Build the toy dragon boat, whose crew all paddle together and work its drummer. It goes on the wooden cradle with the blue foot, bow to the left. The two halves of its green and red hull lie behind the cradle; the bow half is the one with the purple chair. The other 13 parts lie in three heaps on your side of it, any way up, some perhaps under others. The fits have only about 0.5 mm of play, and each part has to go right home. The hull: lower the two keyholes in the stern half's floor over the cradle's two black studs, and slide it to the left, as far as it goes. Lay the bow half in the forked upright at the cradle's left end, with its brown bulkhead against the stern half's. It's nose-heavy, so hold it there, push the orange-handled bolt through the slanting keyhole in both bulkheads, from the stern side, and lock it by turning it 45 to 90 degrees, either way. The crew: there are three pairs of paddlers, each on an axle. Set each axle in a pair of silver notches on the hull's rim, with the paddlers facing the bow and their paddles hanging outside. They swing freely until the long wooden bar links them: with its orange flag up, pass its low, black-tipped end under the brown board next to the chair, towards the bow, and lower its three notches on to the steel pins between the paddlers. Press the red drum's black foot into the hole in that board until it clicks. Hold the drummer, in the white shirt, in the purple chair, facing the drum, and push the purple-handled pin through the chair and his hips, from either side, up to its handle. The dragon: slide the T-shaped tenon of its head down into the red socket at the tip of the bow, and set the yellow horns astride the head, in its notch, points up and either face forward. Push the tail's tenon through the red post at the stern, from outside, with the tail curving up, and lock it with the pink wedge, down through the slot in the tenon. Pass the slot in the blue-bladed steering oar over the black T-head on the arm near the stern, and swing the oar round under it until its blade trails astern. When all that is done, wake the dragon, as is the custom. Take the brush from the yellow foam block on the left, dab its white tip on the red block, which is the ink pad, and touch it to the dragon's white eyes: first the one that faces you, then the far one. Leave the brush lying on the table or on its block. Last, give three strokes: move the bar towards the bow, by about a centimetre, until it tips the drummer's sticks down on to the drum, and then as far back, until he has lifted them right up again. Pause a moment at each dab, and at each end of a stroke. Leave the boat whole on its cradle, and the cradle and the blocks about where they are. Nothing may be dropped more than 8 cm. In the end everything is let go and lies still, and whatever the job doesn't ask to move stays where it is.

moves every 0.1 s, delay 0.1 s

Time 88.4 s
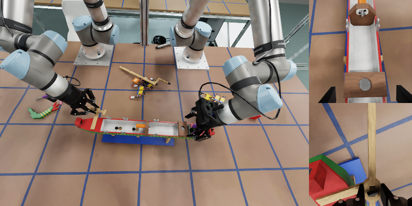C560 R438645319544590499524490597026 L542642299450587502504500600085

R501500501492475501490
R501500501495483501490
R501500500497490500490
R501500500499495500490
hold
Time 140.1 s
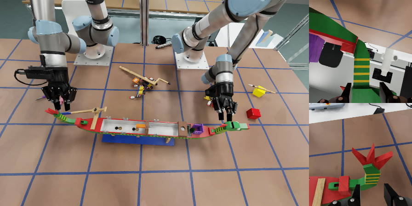C560 R409632311501571430400507505037 L590633304491527404594535501042

L536491517519475544500
L534492522519473546500
L531495526518472544500
L526497528516473541500
L521499526513476535500
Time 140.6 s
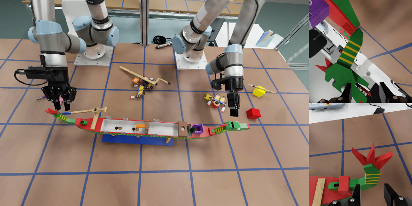C560 R409632311501571430400507505037 L600630310499543410565569532042

L515500521510482526500
L509501515507488517500
L505501509504493510500
L502501505502496506500
L501501502501498503500
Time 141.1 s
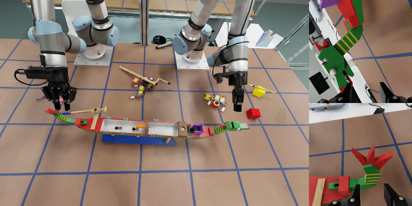C560 R409632311501571430400507505037 L603630314503550414544577546042

hold
L502503501501498502500
L506506504503496505500
L513512508506493510500
L521518514510488515500
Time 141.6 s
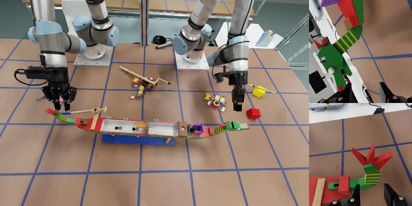C560 R409632311501571430400507505037 L604631315503551414540578548042

L528525521513483521500
L533531529516478527500
L536536538519473532500
L536539546521469536500
L533541554523466539500
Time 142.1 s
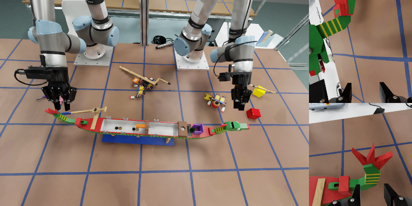C560 R409632311501571430400507505037 L614639323505566425507575566042

L529541561524463540500
L522540566524461541500
L515538569524460541500
L507535570524460540500
L499530569523461538500
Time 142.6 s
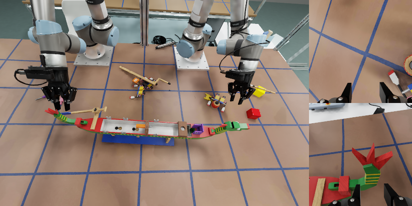C560 R409632311501571430400507505037 L622652342499583445452548573042

L493525565522463535500
L489520559520466531500
L487515551517471527500
L487511541514476522500
L490508530510483516500
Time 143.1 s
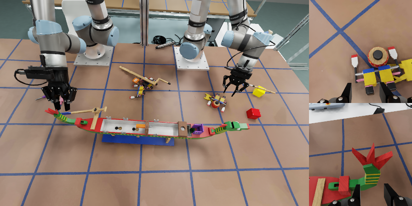C560 R409632311501571430400507505037 L619658360486591461418511556042

L493505519507489510500
L496503511504494506500
L498501505502497503500
L499501502
hold
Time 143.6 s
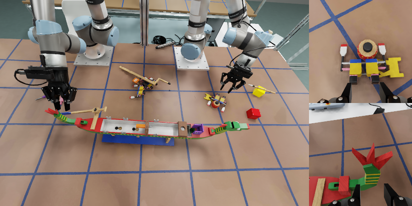C560 R409632311501571430400507505037 L618659365481592464412501548042

hold
hold
L499505497500500500535
L498509494500500500535
L496514492500500500535
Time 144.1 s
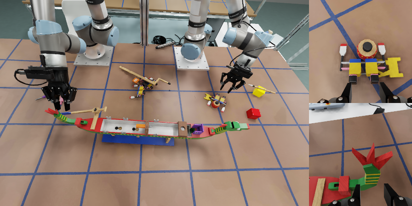C560 R409632311501571430400507505037 L618660365481592464412501548042

L495517490500500500535
L494519490500500500524
L494521490500500500510
L495518492
L495518492
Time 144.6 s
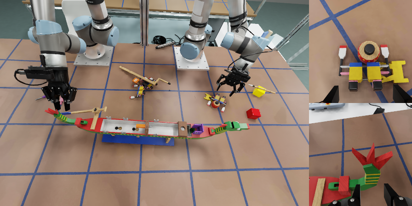C560 R409632311501571430400507505037 L616665362481591464412500547077

L496517493
L496517493
L496514495
L497511496
L497507497
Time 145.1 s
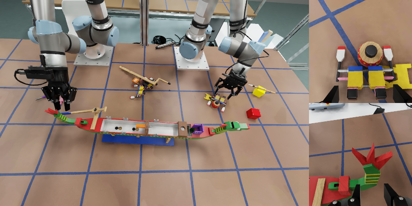C560 R409632311501571430400507505037 L615670360481591464412500547077

L498505498
L499503499500500500460
L499502500500500500460
L499501500500500500460
hold
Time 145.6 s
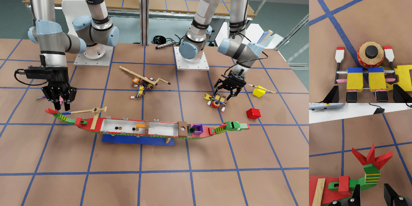C560 R409632311501571430400507505037 L615671359481591464412500547072

L499500500500500500460
L499500500500501500460
L499500500500501500460
L500500500500500500460
hold
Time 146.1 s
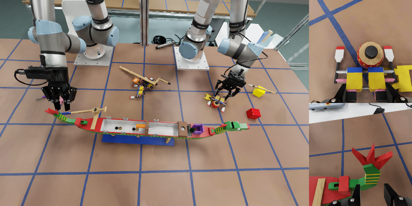C560 R409632311501571430400507505037 L615671359481591464412501547056

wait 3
L500498500
L500496500
L500490500
L501484500
L501479499
L501476499
L501475499
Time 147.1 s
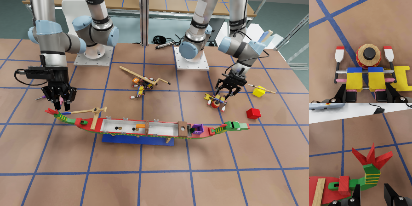C560 R409632311501571430400507505037 L615667360481591464412500547056

L502479499
L502485499
L502491499
L502495499
L501497499
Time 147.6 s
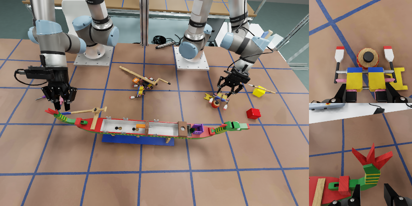C560 R409632311501571430400507505037 L615663359481591464412500547056

L501498500
L501498500
hold
hold
hold
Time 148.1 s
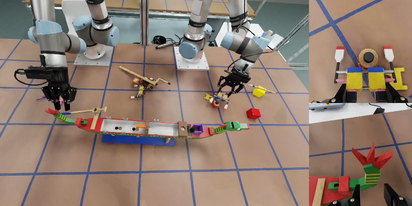C560 R409632311501571430400507505037 L615662359481591464412501547056

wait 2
L501499498501501500490
L503496494503502500490
L506489487505504500490
L508481479508507500490
L509471470511509499490
L508460461514511498490
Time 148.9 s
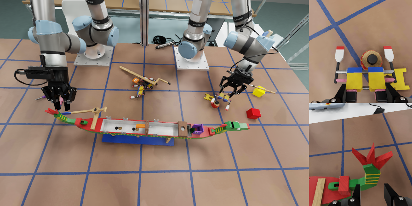C560 R409632311501571430400507505037 L617659356480593469414498550056

L505449453517513497490
L499437447519515495490
L490426442520517493490
L480416441521518491490
L470408442521519490490
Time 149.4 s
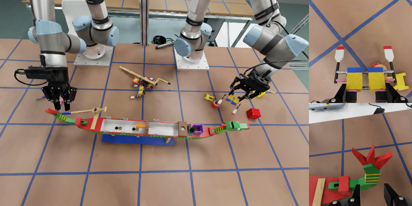C560 R409632311501571430400507505037 L618642341482598490422492562056

L461402446520520488490
L454399452519520487490
L449399460517519487490
L446403469515518486490
L447410477512516487490
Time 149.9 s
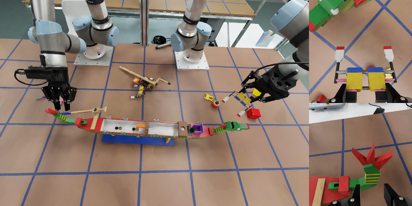C560 R409632311501571430400507505037 L606612326494599512434487574056

L451421484510515488490
L459435490508512490490
L469452494506509493490
L480470497504506495490
L488483499502503497490
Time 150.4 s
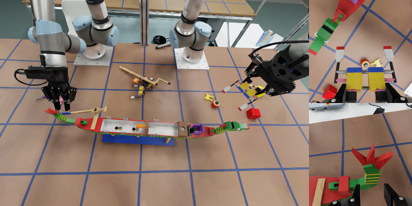C560 R409632311501571430400507505037 L593591322507598521443487581056

L493492499
L496497500
L498499500
hold
L495503497501502499490
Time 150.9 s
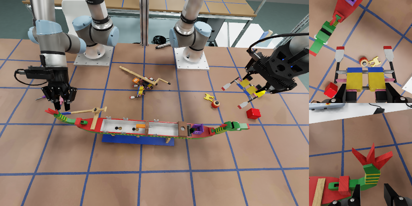C560 R409632311501571430400507505037 L592589322509597521443487581056

L484510488503506496490
L465520476505511490490
L442531464507518484490
L415542453508524478490
L388552447508530472490
L406543457506525477490
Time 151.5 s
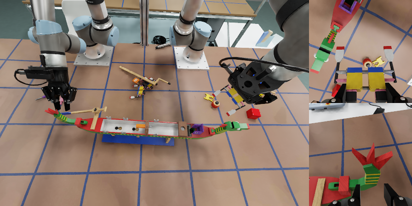C560 R409632311501571430400507505037 L576597312527593525456489589056

L387548460503528475490
L373551465500530474490
L396541475499524479490
L382545480497526478490
L380544487496526479490
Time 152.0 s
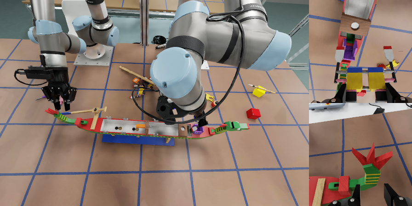C560 R409632311501571430400507505037 L543611301555582515481495598056

L405535492496521484490
L409533497496519485490
L430526500496515489490
L451518501497510492490
L469512501498507495490
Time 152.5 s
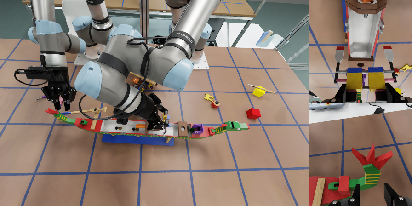C560 R409632311501571430400507505037 L515621299569572499501501600056

L484506501499504497490
L492503501
L497502500
hold
hold
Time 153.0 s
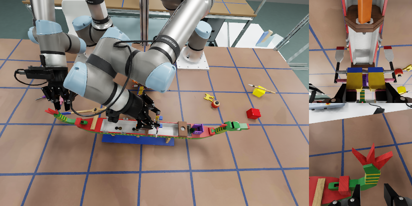C560 R409632311501571430400507505037 L511622300571570496504501600056

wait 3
L501506500
L501511500
L501511501
L501514501
L501515501
L500515501
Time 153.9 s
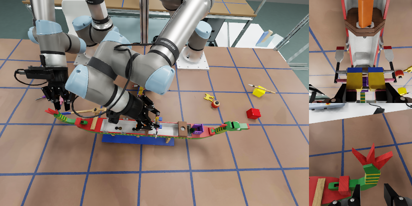C560 R409632311501571430400507505037 L511626300571570496504502600056

L500515500
L500514500
L500514500
L500513500
L501512501
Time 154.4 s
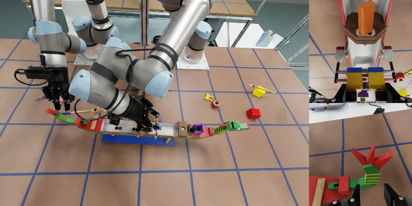C560 R409632311501571430400507505037 L511630300571570496504502600056

L501511501
L501510501
L501509501
L500508500
L500507500
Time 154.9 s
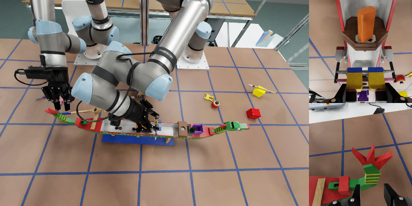C560 R409632311501571430400507505037 L511633300571570496504502600056

L500506500
L501506500
L501505501
L501505501
L501505501
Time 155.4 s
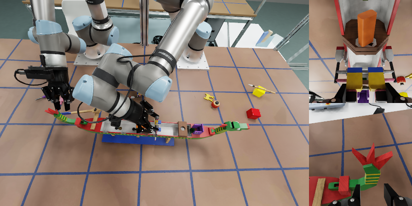C560 R409632311501571430400507505037 L511634300571570496504502600056

L500505500
L500505500
L500505500
L500504500
L501504501
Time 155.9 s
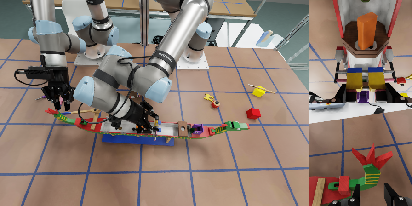C560 R409632311501571430400507505037 L511636300571570496504502600056

L501504501
L501505501501500501490
L501504500
L500503500
hold
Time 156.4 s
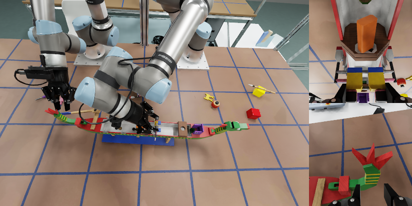C560 R409632311501571430400507505037 L511637300571571496504501600056

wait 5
L501501500
L500502500
L500502500
L500503500
L500504500
L501504500
L501505500
L501505500
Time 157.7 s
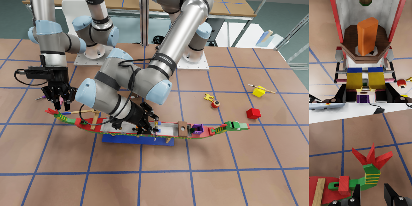C560 R409632311501571430400507505037 L511638300570571496504501600056

L500505500
L500504500
L500504500
L500504501
L500505501
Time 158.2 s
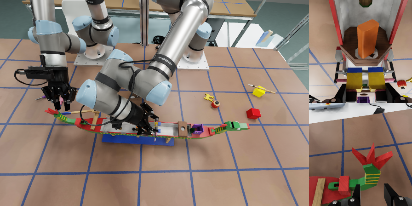C560 R409632311501571430400507505037 L511639300570571496504501600056

L500504501
L500503500
L500502500
hold
hold
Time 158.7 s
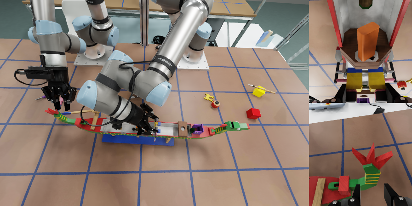C560 R409632311501571430400507505037 L511640300570571496504501600056

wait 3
L500500500500500500514
L500500500500500500514
L500500500500500500514
L500500500500500500515
L500500500500500500513
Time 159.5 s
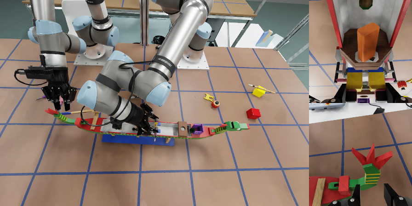C560 R409632311501571430400507505037 L511640300570571496504501600071

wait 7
L499498501
L497496501
L493492501
L488488501
L485485501
L483484501
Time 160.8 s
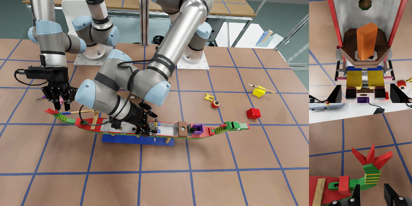C560 R409632311501571430400507505037 L510639300570571496504501600070

L483483501
L486486500
L491490500
L494494500
L497497500
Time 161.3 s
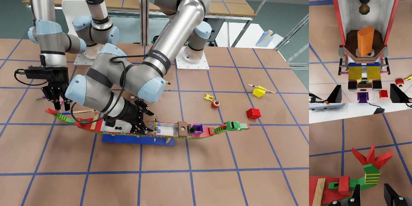C560 R409632311501571430400507505037 L506634300570571496504501600070

L498499500
hold
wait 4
L501494500
L501488500
L501482500
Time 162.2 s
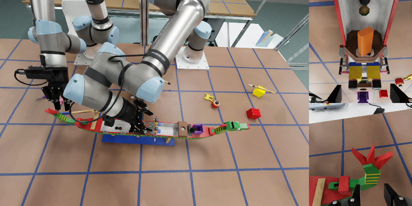C560 R409632311501571430400507505037 L505634300570571496504501600070

L501481500
L501484500
L501488500
L501493500
L501495500
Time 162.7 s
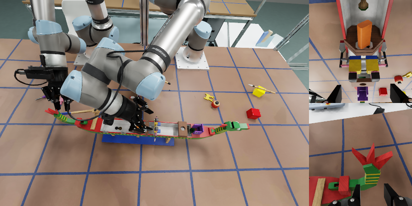C560 R409632311501571430400507505037 L505630300571571497504501600070

L501496499
L501497499
L501497499
L501498499
hold
